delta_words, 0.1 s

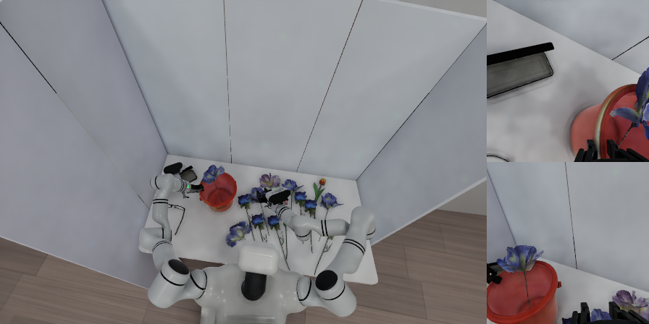R 106 1114 525, -38 57 73, 91 11 39, 34. L -207 1204 577, 33 89 33, 92 -38 11, 21. Camera 1361, 1 85 53, 100 -1 0

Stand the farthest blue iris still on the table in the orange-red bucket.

R right 65 down 24 near 9 tipnear 6 cw 7 tipright 1 close 1 L tipaway 0 close 21
